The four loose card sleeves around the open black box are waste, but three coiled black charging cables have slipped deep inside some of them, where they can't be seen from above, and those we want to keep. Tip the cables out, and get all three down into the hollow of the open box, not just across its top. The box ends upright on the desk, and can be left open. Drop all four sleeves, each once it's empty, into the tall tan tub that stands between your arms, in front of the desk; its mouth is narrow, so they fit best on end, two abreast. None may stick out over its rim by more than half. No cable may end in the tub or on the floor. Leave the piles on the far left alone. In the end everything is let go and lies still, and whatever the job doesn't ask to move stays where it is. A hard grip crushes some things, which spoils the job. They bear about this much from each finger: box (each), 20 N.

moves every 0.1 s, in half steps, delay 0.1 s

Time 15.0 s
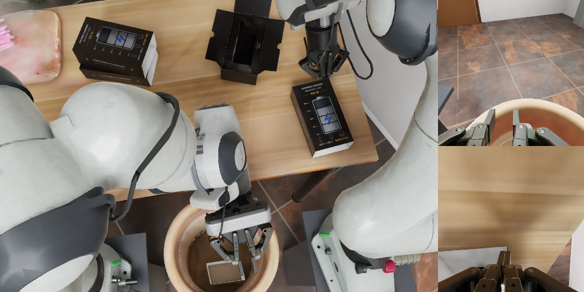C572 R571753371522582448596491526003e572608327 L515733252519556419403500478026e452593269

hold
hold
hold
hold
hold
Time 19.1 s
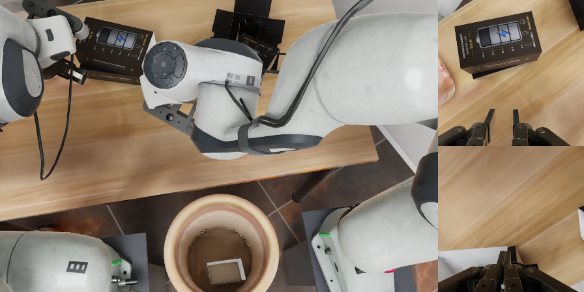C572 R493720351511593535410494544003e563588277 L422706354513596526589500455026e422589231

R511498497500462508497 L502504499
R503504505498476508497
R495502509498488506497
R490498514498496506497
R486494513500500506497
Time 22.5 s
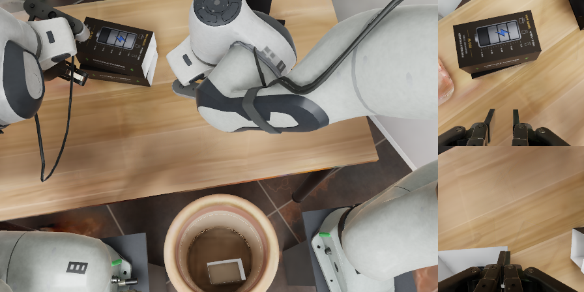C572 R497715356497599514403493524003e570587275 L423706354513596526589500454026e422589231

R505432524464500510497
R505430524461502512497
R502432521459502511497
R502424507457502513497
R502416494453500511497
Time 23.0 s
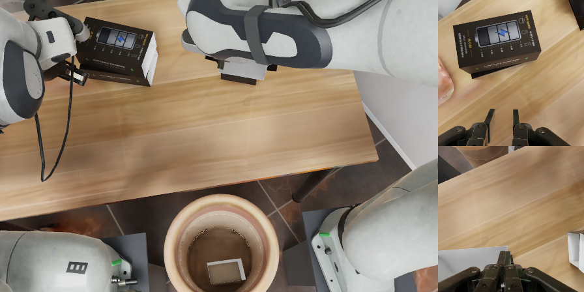C572 R501701359492599490403494525003e571587278 L423706354513596526589500454026e422589231

R499416460453498511497
R497418432455496510497
R484442389460492509497 L501496504
R477464356462490508497 L502492507501502502500
R471484325467486505497 L514472525500510508500
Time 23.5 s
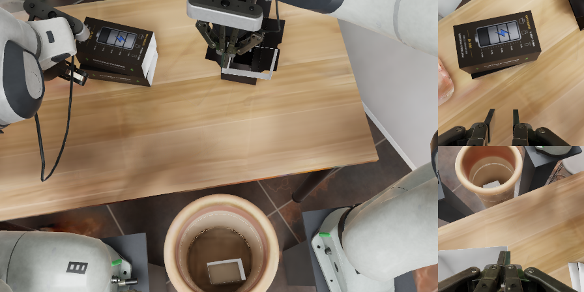C572 R501688349488592462403497523003e571587280 L423706354513596526589500454026e422589231

R469494304469484506497 L524454538500516515500
R473500290472484504497 L544430565497530526500
R479502286474484505497 L557416583494540536500
R483502287474486505497 L572420604489550545500
R484502289474486505497 L578432618487554552500
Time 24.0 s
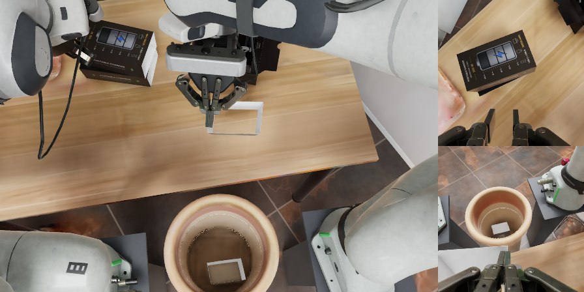C572 R494687315494580441401500510003e573586275 L429695364507596527580510441026e424588235

R485504294474488503497 L585464624483560558500
R486506298474488503497 L587490625478564560500
R488520324475490501497 L586524612474566561500
R491532350473492500497 L583546603472568563500
R494562407475496499497 L578574583468570561500
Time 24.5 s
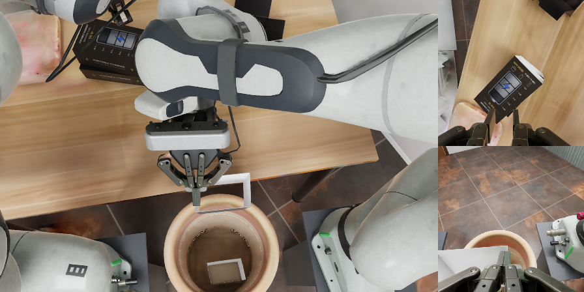C572 R489688278502568426400500497003e574586271 L447689383483597520542525413026e429587258

R493590452475500499497 L575594565466570561500
R490632491479504500497 L568614547464564558500
R488662507480506498497 L563628535467560555500
R490680507486506498497 L549628525472550548500
R490686505488506499497 L538624519476542541500
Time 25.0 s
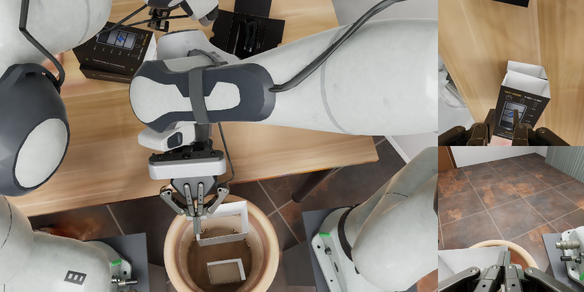C572 R489706270505559420400500494003e563588278 L462710391458590512494510401026e437595287

R491662502492506500497 L522596517483530530500
R490634497494506500497 L510570517489520524500
R486586498498506501497 L499532518495512517500
R482550497 L493504519501508513500
R482518497 L489484518503506511500
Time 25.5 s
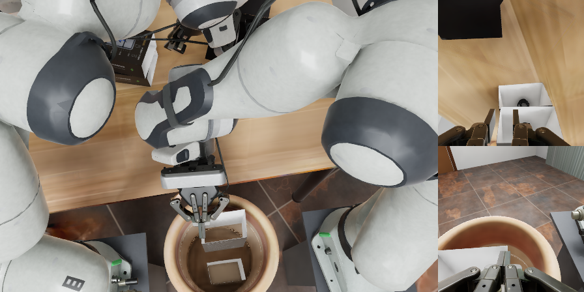C572 R490733271505555417400501494003e545596294 L468731391449585508477496403026e444606302

R485502496501506502497 L487474515505504510500
R487496496501506502497 L488474513505504510500
R489498495501506502497 L488476511505504510500
R492498493 L487478511505502510500
R492498493 L490480505506502508500
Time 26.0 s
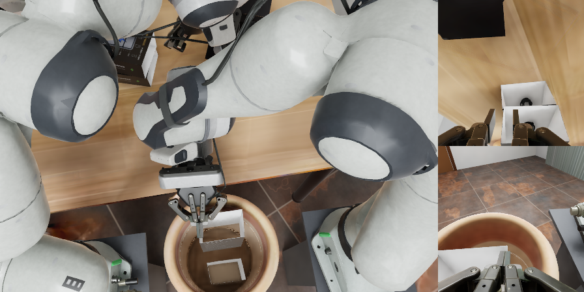C572 R489735271505555417400501494003e543597296 L468731392447584509475495403026e445607303

R495498494 L495486503505500504500
L498490499
R504500499 L499494498
R508500500 L499496496
R506498500 L499498496
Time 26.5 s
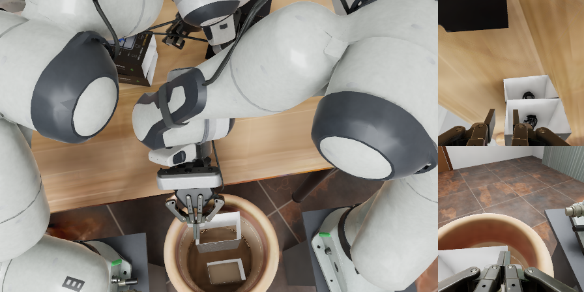C572 R487735271503555417400500496003e543597296 L467729394445583511475496403026e445607303

R504496499 L497500495
R502496499 L497500495
R501496498 L495502494
R501496498 L495502494
R500496500 L497502495
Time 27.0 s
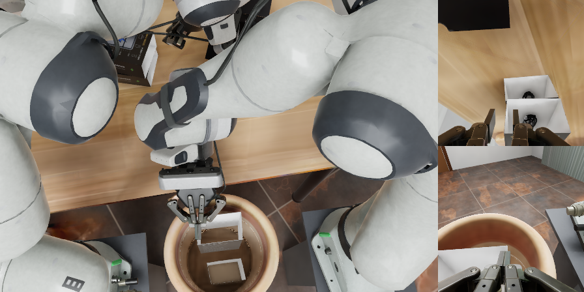C572 R488735271503555417400500497003e543597296 L467729394445583511475497403026e445607303

hold
hold
hold
hold
hold
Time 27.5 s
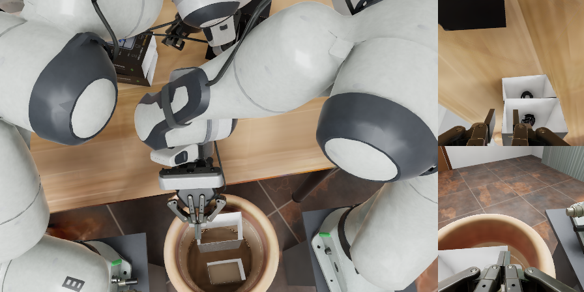C572 R488735271502556417400500497003e544597295 L467729393445583511475497403026e445606303

hold
R500502500500500500523 L497504503
R500502500500500500523 L495508503
R500496500500500500523 L486520506
R500490500500500500511 L476530510
R507468506501502496500 L468540511
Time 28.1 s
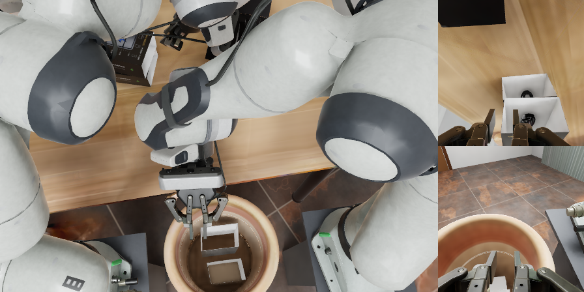C572 R488735271502556417400500497026e545596295 L465729393445583511475497403026e444606303

R512444510504504495500 L463544514
R539420532511516482500 L464544517
R564404552518526472500 L468544518
R603408582529540456500 L481536515
R633416603538550448500 L490530514
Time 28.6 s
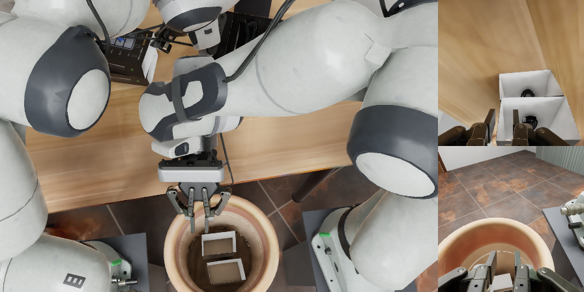C572 R490726275500560420400508506026e553592289 L458734394445583511475497403026e442607304

R651430612541562445500 L499522512
R657442614543568444500 L501516511
R658450615542574448500 L503514511
R657456614542578450500 L503514511
R654460615540582455500e576526345 L501514511
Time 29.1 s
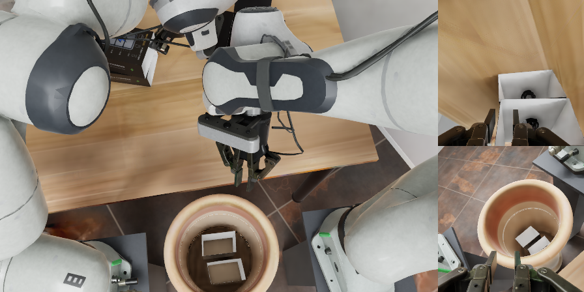C572 R515716297495579439419532549026e576587268 L457736394445583511475497403026e442607305

R652464617541586460500e548534349 L501514511
R653466619540588464500 L501514511
R652468621539590467500 L502510509
R650472622537592471500 L504506507
R650474622536594477500 L506500508
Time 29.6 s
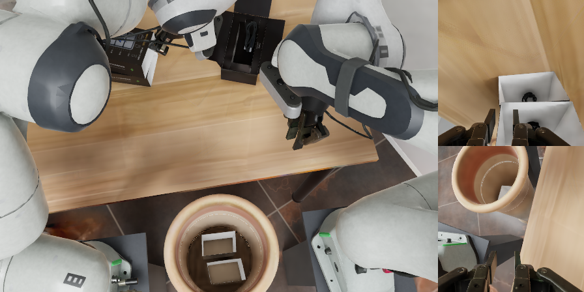C572 R541710320487593465467530590026e584591245 L456738395446583511475497403026e442608306

R650476622534594483500 L506496508
R652478623533596487500 L505496506
R652480621531596492500 L501496502
R652482621528596498500
R646486613524590503500 L497500497
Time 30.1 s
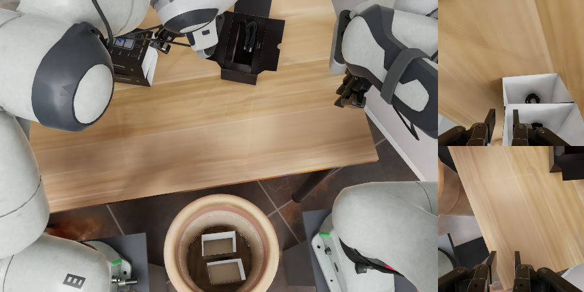C572 R567707343481598497528509596026e576595236 L458738396446583512475497403026e443609306

R637492608521586508500 L497500497
R611500590514572510500 L497500495
R590508578509558511500 L499498496
R561510557502538509500 L499498498
R542508543498524506500
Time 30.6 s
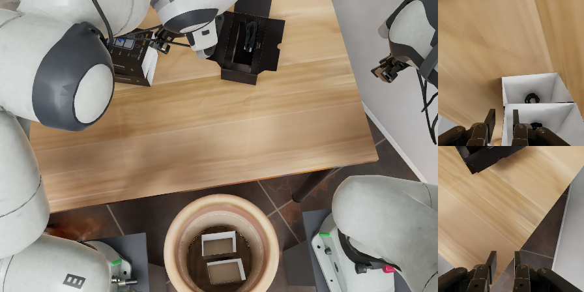C572 R588705359480596522569498572026e573593239 L457738396445583512475497403026e443609306

R526502532495514503500
R519500526496508501500
R517498521496506501500
R515498519
R515498519
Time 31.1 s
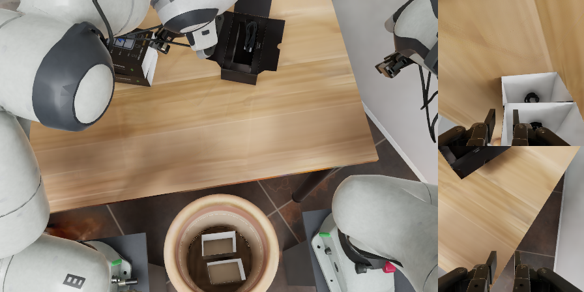C572 R590706361480595523574499567026e574592243 L457738396445583511475497403026e443609306

R515498519
R516500517
R511502512
R507504504
R502504501
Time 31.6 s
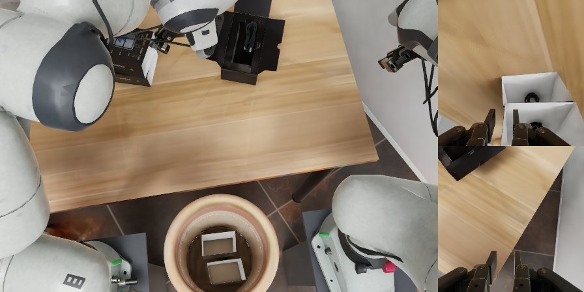C572 R592706364480595523575499566026e574591246 L457738396445583511475497403026e443609306

hold
R497498495
R498496493
R498494493
R497494495
R497494495
R499494496
R499494496
R499494496
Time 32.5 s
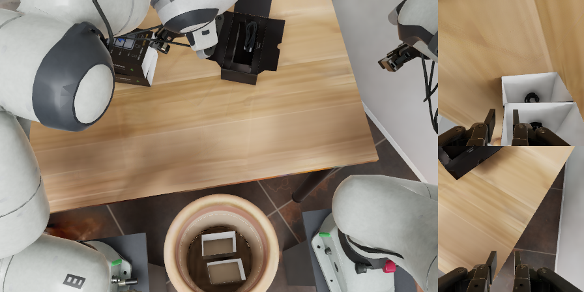C572 R592707364480596521575501566026e575590248 L457738396445583511475497403025e443609306

R499494496
R499496496
hold
R501504496
R501506496
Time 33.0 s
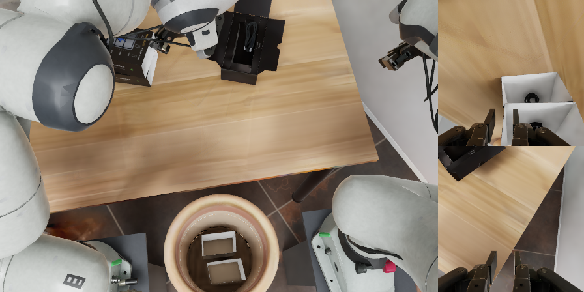C572 R592705364480595522575500566026e575590247 L457738396445583511475497403025e443609306

R501506496
R501506496
hold
hold
hold
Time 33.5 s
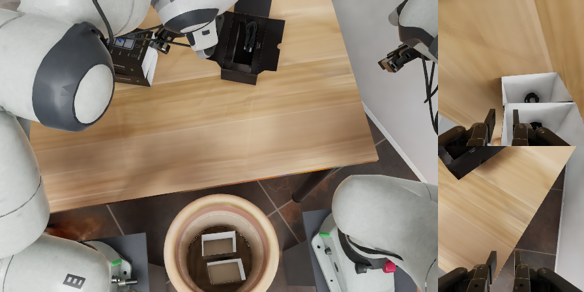C572 R592706363480596522575501566026e575590247 L457738396445583511475497403025e443609306

hold
hold
L501500498500500500474
L501500498500500500474
L501500498500500500475
L500500500500500500490
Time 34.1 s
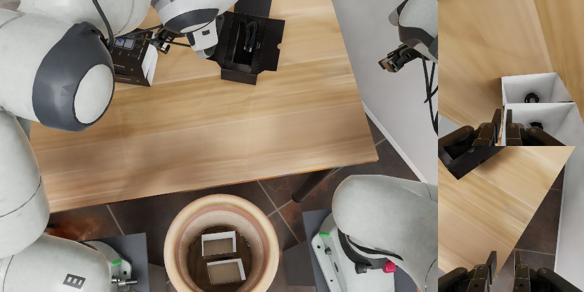C572 R592706363480596522575500566026e575590247 L457738396445583511475497403007e443609306

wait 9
L500496500
L500492500
L509472496499506498497
L518454495497512495497
L544428486493528488497
L565410475491542481497
L589412457488562476497
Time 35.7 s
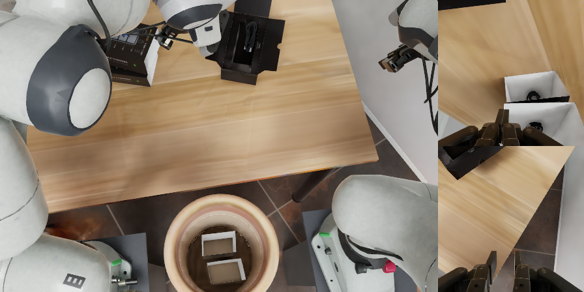C572 R592706364480596522575500566026e575590247 L462732396449585513468496405003e442606303

L605424441487576473497
L614446416489586480497
L618466401490592485497
L618480380494596492497
L617488369495598494497
